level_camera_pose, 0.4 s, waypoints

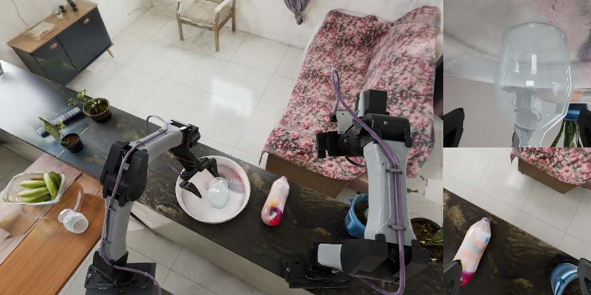R 315 617 421, -1 90 44, 100 0 3, 90. L -62 819 404, 56 65 -52, 63 7 77, 90. Camera 914, -1 82 57, 100 2 0
R579654355499590544600500503090 L484705351556565448563507577090

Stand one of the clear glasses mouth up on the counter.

L491712348559566454562499578090
